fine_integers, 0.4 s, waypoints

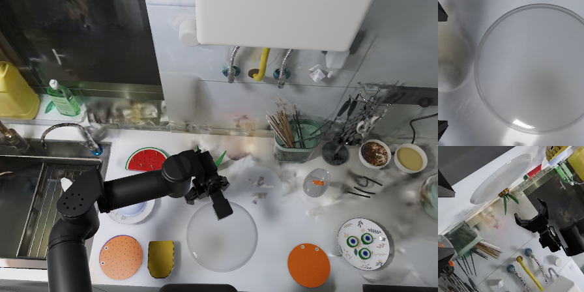R 86 -230 59, 95 29 13, 8 -60 79, 58. L 446 5 113, 0 1 -100, -47 88 1, 102. Camera 52 -26 1252, 45 0 -89, 5 -100 2
8560,-23005,5900,14839,10399,19608,5847,44631,534,11296,-7669,30434,113,10228

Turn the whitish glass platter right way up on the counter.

7015,-22077,2900,11465,12030,18830,4253,44561,455,11390,-7643,30465,108,10184
